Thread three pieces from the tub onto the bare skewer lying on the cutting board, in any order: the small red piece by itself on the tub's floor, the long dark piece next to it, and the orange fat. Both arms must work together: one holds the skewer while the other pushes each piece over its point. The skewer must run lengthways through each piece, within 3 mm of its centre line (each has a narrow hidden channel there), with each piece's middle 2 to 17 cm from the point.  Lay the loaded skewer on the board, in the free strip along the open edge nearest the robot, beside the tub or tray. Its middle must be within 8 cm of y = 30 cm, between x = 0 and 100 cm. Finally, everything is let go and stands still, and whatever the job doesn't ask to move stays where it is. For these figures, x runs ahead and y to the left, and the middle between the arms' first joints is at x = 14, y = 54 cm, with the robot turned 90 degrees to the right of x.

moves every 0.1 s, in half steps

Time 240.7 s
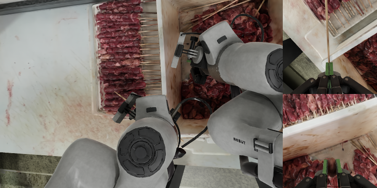C607 R489685260451587512522498598020e580551204 L473669210492599488556515582003e452514148

R523468466498478493490 L439488540500532500498
R524466464498476493490 L435488545500534500498
R526460463499474491490 L426488548499540496498
R527458459499470491490 L422488551501546492498
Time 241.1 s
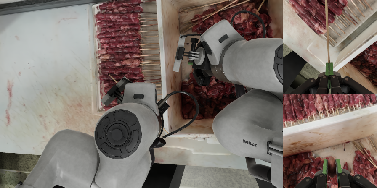C607 R490681258450586508513498599020e585550203 L464668217492599489569514571003e451514150

R524466464499476491490 L444490533500536494498
R524464462499474491490 L451490531502536488498
R526464458499472491490 L456492529502540482498
R524458456499468491490 L455492531504544476498
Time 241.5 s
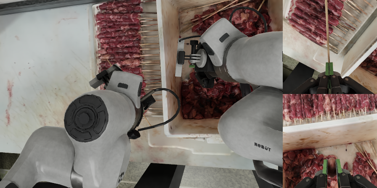C607 R491676256450586503502498600020e591548200 L455667222496599489583509555003e449515152

R529456455501466492490 L449494531505544474498
R531456456501466492490 L450494527506544472498
R529458453501466492490 L453494524506546470498
R526466456501472492490 L459494519506546470498
